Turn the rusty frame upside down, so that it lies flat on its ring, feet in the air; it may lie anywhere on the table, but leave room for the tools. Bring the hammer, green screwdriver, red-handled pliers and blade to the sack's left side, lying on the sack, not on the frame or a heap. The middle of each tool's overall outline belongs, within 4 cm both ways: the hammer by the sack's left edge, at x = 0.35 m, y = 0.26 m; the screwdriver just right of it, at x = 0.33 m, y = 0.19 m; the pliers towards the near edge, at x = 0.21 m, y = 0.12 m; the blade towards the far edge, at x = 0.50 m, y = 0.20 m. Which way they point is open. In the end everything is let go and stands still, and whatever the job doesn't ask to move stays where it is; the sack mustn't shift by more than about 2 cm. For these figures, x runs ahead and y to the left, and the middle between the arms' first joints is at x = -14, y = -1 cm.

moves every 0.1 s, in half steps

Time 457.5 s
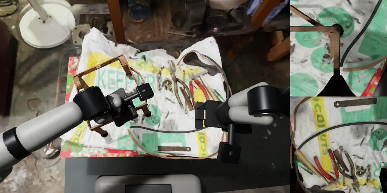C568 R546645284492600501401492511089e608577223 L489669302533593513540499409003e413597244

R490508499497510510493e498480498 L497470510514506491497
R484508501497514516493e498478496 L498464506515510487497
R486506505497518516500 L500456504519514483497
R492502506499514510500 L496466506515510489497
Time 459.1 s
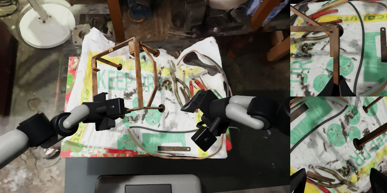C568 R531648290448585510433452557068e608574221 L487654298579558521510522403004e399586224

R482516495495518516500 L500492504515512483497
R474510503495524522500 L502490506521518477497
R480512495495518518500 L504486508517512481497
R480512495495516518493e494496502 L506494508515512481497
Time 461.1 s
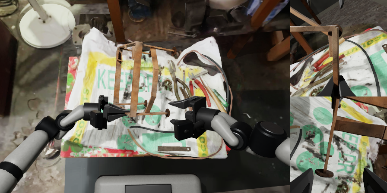C568 R518651296426558535491440579053e607582223 L488663299599515501494550414004e413619230

R492508494498508506500 L509482514509504485497
R490508493496506506500e494496508 L509482516509504485497
R490508493496506506500e493494510 L509482516509502487497
R492502498500506506500 L509484516509502487497
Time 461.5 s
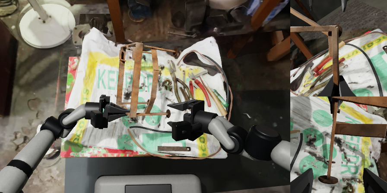C568 R516653295426555538498442581053e606582224 L488664299599511498493552415004e418623232

R492498502502506506500 L507482514511502485497
R494504494 L507480516509500487497
R498506492 L507476512506500492497
R500508492 L505474512506498494497
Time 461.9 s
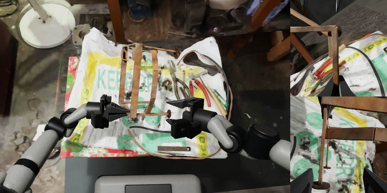C568 R515651296425553540500441580053e606583224 L489665300600507497493554416004e421625233

R500508492 L503476512506498494497
R500508492 L503476512506498494497
R500504494 L503478510506500496497
L502484508
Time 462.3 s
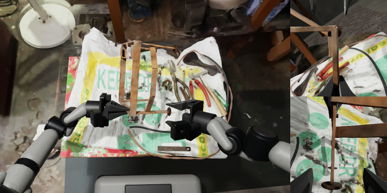C568 R515652295425553539501442581053e606583224 L489663301600506497495556417004e421625234

L502490504
L502496502
hold
hold
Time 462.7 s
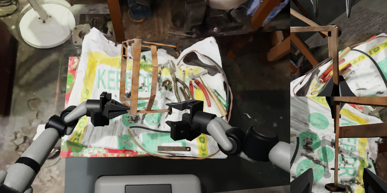C568 R515652295425553539501442581053e606583224 L489662301600505497495557418004e421625234

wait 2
R492506504498502500500
R486508507
R478508503496502500500
R480508501
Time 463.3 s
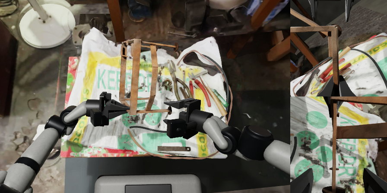C568 R513654297426554541502442581053e605585225 L489662301600505497495556418004e421625234

R480508501494500500500
R482508501
R488506501
R490506501
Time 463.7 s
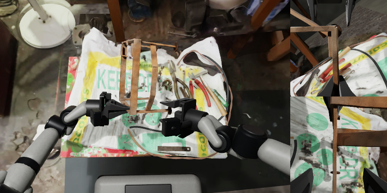C568 R511655298427555540502443582053e604587227 L489662301600505497495556418004e421625234

R490508501
R490508501e493502512
R490508501e493500512
R490502505498500500500
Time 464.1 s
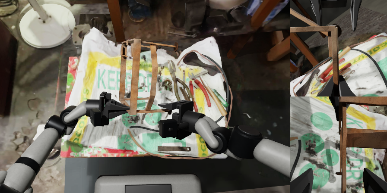C568 R509657297427556538501445583053e603588229 L489662301600505497495556418004e421625234

R489496511
R490500505
R490502505
R490504505
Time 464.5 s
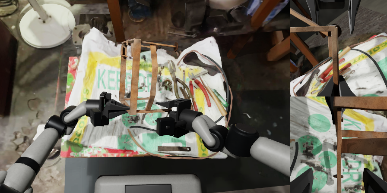C568 R508657298427556539502445583053e602589230 L489662301600505497495556418004e421625234

R490504505
R492504504
R492504504
R494504504
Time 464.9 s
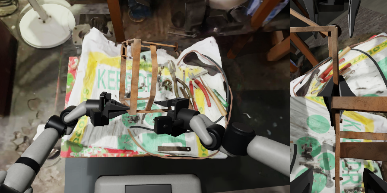C568 R506658299427556539502445583053e602591231 L489662301600505497495556418004e421625234

R496502502500500500460
R498502500500500500460
R498500500500500500460
R498500500500500502481
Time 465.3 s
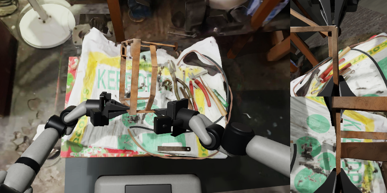C568 R506659299427556539502445583003e602591231 L489662301600505497495556418004e421625234

hold
hold
hold
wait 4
L502498500500500500532
